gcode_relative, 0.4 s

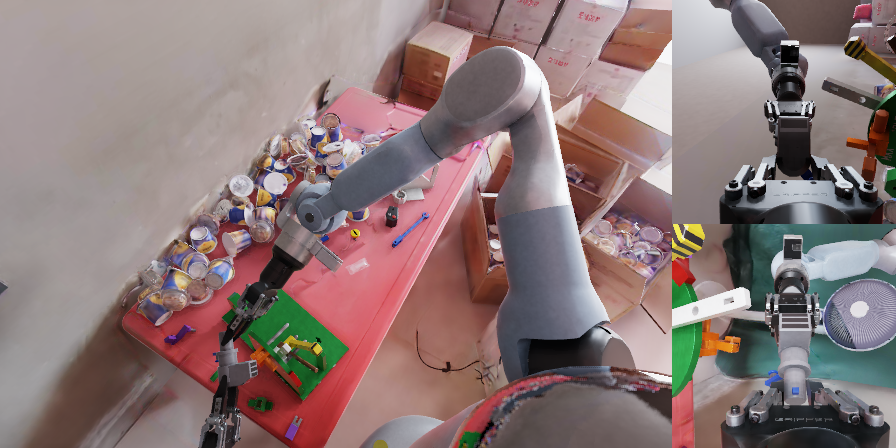R 448 -33 230, 7 91 -41, -10 42 90, 24. L 410 16 203, 44 -80 41, 9 -41 -91, 38. Camera 149 61 906, 34 -50 -80, -82 -57 0

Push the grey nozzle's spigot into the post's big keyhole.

T1 G91 G1 X0.0 Y0.2 Z0.5 A0.0 B0.0 C0.0 S39.2
T2 G91 G1 X-0.6 Y0.1 Z0.0 A0.1 B0.1 C0.1 S0.0
